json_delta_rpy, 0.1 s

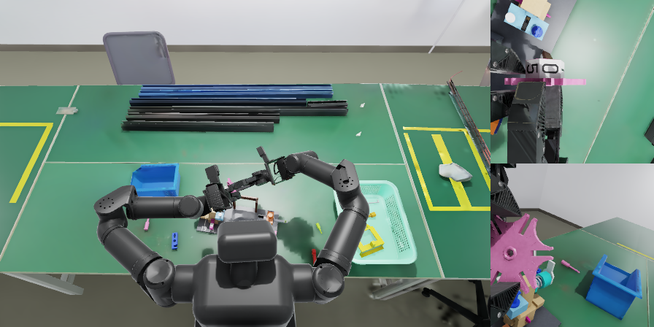R 437 59 241, -22 91 -35, 42 -24 -87, 80. L 397 48 241, 43 -24 -87, 23 -90 36, 22. Camera -161 -12 1384, 54 1 -84, 1 -100 -1

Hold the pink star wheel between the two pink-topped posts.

{"right": {"grip": 0.36}, "left": {"position": {"x": 1.1, "y": -1.1, "z": -2.8}}}
